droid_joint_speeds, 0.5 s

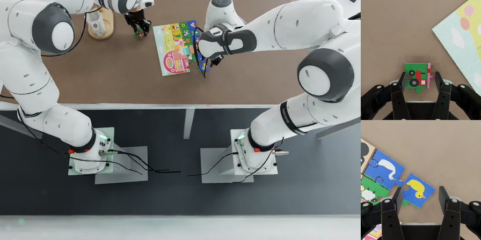R joints 27 -10 5 -148 1 138 75, 364 -175 40, 0 0 -100, -69 -72 0, 55. L joints -23 16 -4 -115 2 131 1, 551 168 32, 0 0 -100, -45 -89 0, 57. Camera -250 -27 913, 33 -1 -94, 0 -100 1

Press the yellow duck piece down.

[0.06, 0.03, -0.02, 0.02, -0.02, 0.02, -0.65, 0.16, 0.00, 0.00, 0.00, 0.00, 0.00, 0.00, 0.00, 0.44]
